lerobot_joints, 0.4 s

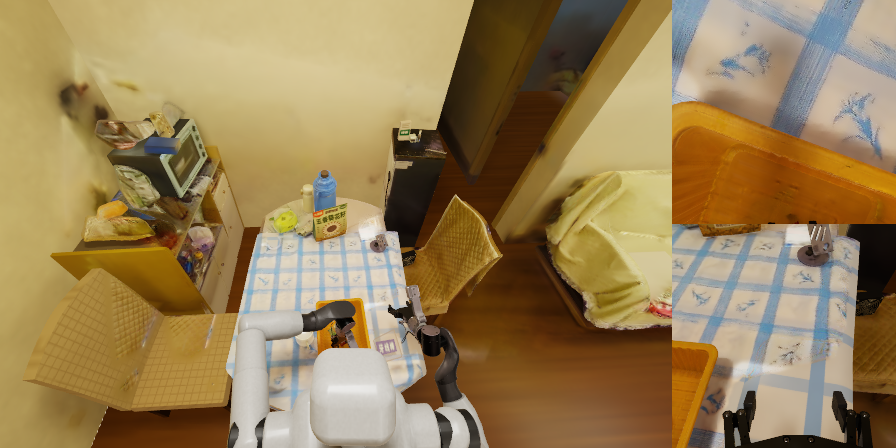R joints -10 28 3 -126 40 58 -12, 454 -246 166, 79 16 -59, 18 -98 -2, 71. L joints -76 11 108 -82 7 11 -68, 365 -5 17, 0 0 -100, -46 89 0, 31. Camera -78 46 1254, 68 -3 -74, -3 -100 1
{"right_j1.pos": -10.3, "right_j2.pos": 28.4, "right_j3.pos": 3.1, "right_j4.pos": -126.0, "right_j5.pos": 40.1, "right_j6.pos": 58.3, "right_j7.pos": -12.2, "right_grip.pos": 100, "left_j1.pos": -76.2, "left_j2.pos": 10.7, "left_j3.pos": 107.6, "left_j4.pos": -82.0, "left_j5.pos": 7.1, "left_j6.pos": 11.2, "left_j7.pos": -68.1, "left_grip.pos": 44}

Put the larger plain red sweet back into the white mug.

{"right_j1.pos": -10.3, "right_j2.pos": 28.4, "right_j3.pos": 3.1, "right_j4.pos": -126.0, "right_j5.pos": 40.1, "right_j6.pos": 58.3, "right_j7.pos": -12.2, "right_grip.pos": 100, "left_j1.pos": -81.0, "left_j2.pos": 13.2, "left_j3.pos": 104.9, "left_j4.pos": -87.3, "left_j5.pos": 4.7, "left_j6.pos": 12.5, "left_j7.pos": -72.5, "left_grip.pos": 0}
